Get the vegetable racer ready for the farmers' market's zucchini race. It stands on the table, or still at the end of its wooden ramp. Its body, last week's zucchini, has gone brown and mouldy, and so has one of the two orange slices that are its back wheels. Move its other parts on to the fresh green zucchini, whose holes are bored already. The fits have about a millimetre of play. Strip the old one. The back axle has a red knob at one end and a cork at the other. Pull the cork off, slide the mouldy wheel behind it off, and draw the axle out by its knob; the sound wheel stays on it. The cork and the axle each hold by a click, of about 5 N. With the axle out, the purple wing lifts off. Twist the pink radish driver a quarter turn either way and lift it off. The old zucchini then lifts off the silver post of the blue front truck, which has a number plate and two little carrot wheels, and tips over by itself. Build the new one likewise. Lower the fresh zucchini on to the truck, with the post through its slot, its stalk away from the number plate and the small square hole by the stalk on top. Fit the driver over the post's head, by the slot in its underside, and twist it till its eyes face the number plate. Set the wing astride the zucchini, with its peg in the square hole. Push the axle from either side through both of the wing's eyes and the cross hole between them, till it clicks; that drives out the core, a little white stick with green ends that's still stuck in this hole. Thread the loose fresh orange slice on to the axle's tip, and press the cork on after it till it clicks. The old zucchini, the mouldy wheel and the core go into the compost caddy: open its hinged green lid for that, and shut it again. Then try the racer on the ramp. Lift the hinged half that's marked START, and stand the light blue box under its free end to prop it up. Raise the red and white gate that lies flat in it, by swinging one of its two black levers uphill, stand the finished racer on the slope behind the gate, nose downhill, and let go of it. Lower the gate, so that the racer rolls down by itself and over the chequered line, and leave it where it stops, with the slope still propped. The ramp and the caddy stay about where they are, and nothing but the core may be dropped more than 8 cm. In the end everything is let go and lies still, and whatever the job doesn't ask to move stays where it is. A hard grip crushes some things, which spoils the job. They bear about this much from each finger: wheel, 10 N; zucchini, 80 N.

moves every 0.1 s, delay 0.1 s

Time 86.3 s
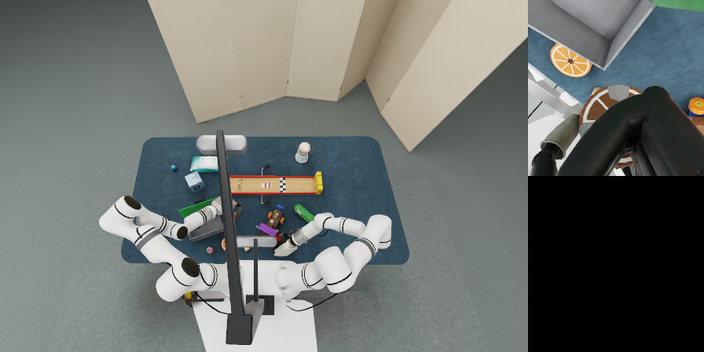C565 R511807309485579560457550424022e595716295 L454778328524591466562513577072e391674303

R499500503500489500490 L451510497524516520490
R498500505500487500490 L455524494522515519490
R498500505500487500490 L457533495522515518490
R498500507500488500490 L466538494517512514490
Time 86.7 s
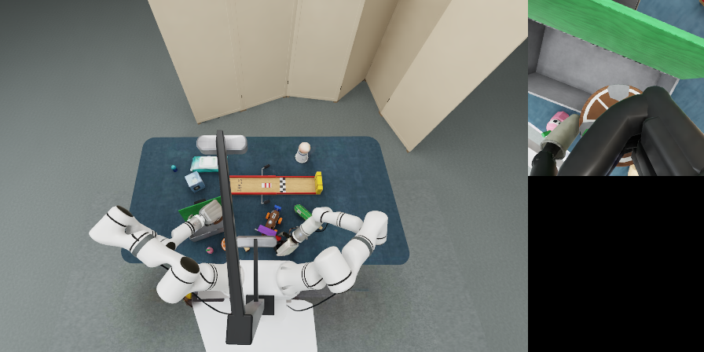C565 R511807309476579557469549419022e592716299 L434784328489599500577508564072e384680296

R497500508501488500490 L473539495514510511490
R496500508501488500490 L486535496508506506490
R495500507501488500490 L494532497503502502490
R495500507501488501490 L499523500
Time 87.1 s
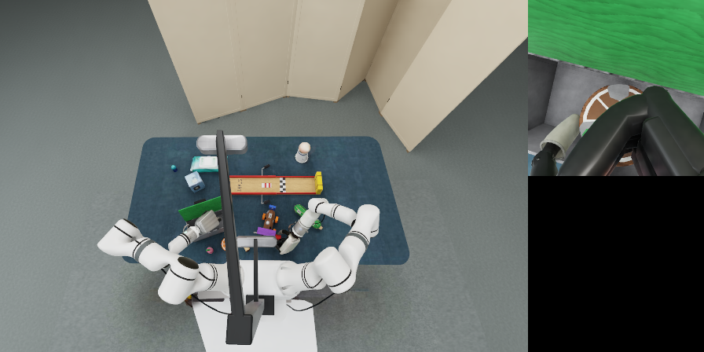C565 R511807311467579551485549414022e586716305 L424799326477596518583510556072e380697292

R495500507501487501490 L500518500
R496500506500489500490 L501509501
R495500505500491500490 L501503500
R496500504500495500490 L500500501500500500521
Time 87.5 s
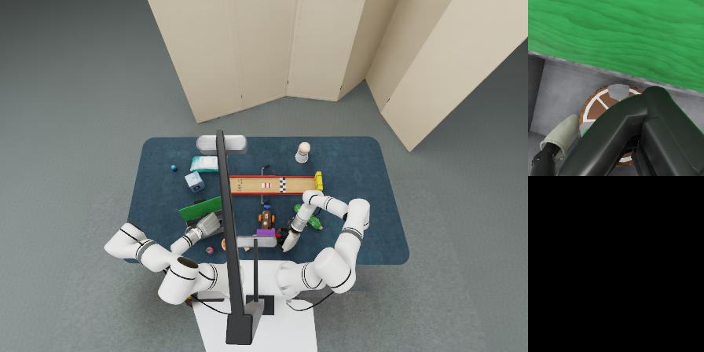C565 R510807313458579545500549413022e580716310 L424805326477595519583509555072e381704291

R496500503 L500500501500500500521
R496500502 L500500501500500500511
R496500501 L500500501500500500505
R496500501
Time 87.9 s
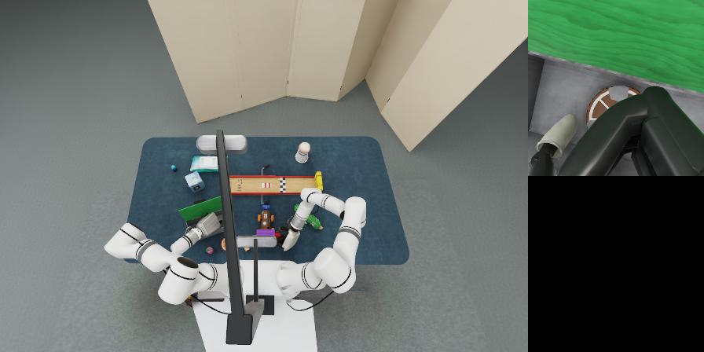C565 R510807313457579543503549413022e577716312 L424805326477595519583509555081e381703291

R496500502
R496500502
R496500501
R496500501
R496500502
R496500502
R496500501
R496500502
R497500502
R496500502
R496500502
R496500502
R497500501
R497500501
R496500502
R496500502 L503485497
R497500502 L507471494
R497500501 L524461492497505498500
R496500501 L539458491493509497500
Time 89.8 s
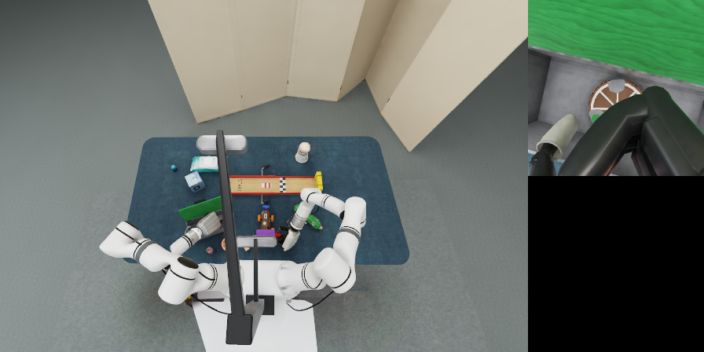C565 R510807313457579543503549413022e577716312 L427798324478596518584509554082e381697292

R497500502 L550459493491512496506
R497500502 L553462494490513495506
R496500502 L556466495489514495509
R496500501 L558469496489514495508
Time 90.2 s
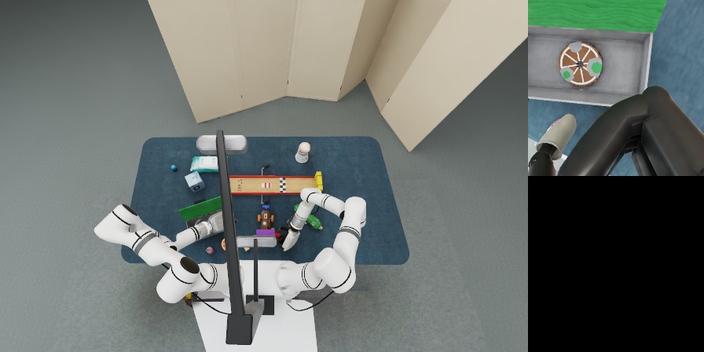C565 R510807313457579543503549413022e577716312 L448782321487599507592509538085e387679300

R497500501 L561474495490515495510
R497500502 L563478495490516495509
R497500502 L561489494490515495509
R497500502 L559498494491515495506
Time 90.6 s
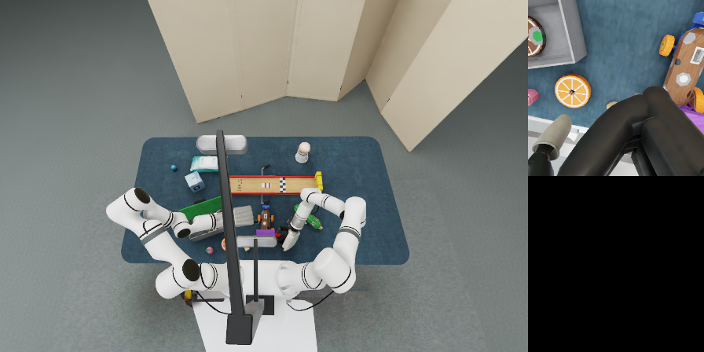C565 R510807313457579543503549413022e577716312 L473772319496600491598506518094e401669309

R497500501 L549511491492513496500
R497500501 L539519493495511497500
R497500502 L524524492496507498500
R497500502 L515523494498505498500
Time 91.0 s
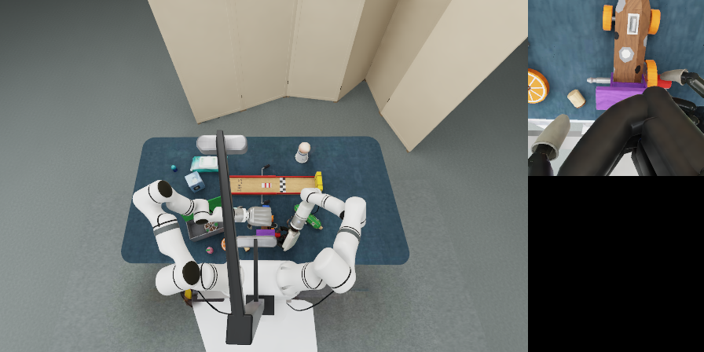C565 R510807313457579543503549413022e577716312 L492777317499598481600501503096e413675318

R497500502 L506514495
R497500501 L501504497
R497500501
R497500502
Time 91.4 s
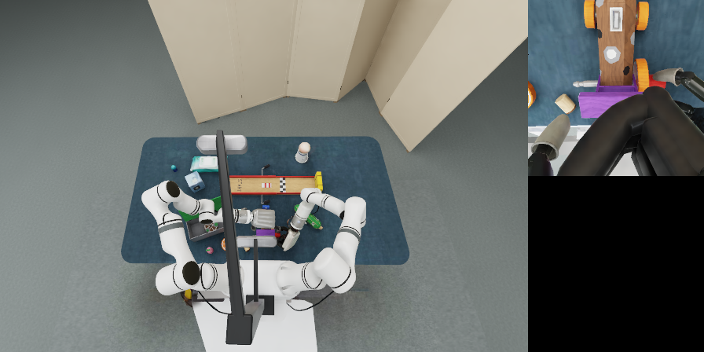C565 R510807313457579543503549413022e577716312 L495781316500598479600500500096e416681320

R497500502
R497500502
R497500501
R497500501
R497500502
R497500502
R497500501
R497500501
R497500501
R497500501 L500508499
R497500502 L499516497500500501500
R498500502 L499521496
R498500501 L500520496
R497500501 L500516497
